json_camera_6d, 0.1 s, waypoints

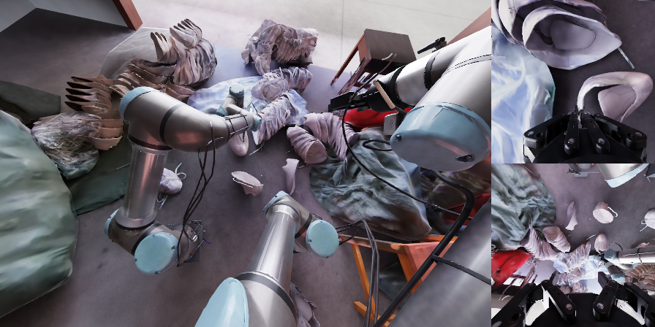R 293 -165 435, -7 -13 99, -100 5 -7, 87. L -56 -269 1009, -5 30 95, -13 94 -31, 6. Camera 953, 3 -36 -93
{"right": {"position": [0.293, -0.165, 0.435], "rotation": [0.039, 0.991, 0.130, -0.996, 0.048, -0.069], "gripper": 0.087}, "left": {"position": [-0.056, -0.269, 1.009], "rotation": [0.991, 0.137, 0.003, -0.130, 0.943, -0.307], "gripper": 0.006}}

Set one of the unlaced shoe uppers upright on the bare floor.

{"right": {"position": [0.293, -0.165, 0.435], "rotation": [0.039, 0.991, 0.130, -0.996, 0.048, -0.069], "gripper": 0.087}, "left": {"position": [-0.055, -0.271, 1.004], "rotation": [0.990, 0.144, 0.004, -0.136, 0.942, -0.308], "gripper": 0.000}}
